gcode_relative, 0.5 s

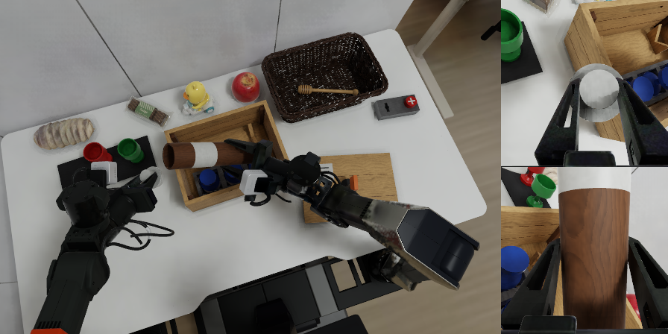R 353 -12 195, 67 73 -13, 64 -48 61, 50. L 369 166 161, 63 -50 -59, -35 -87 36, 28. Camera 132 9 855, 26 -9 -96, -31 -95 0

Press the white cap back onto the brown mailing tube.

T1 G91 G1 X0.0 Y0.0 Z0.0 A0.0 B0.0 C0.0 S7.7
T2 G91 G1 X-19.7 Y-3.4 Z83.2 A-16.6 B6.0 C7.4 S0.0
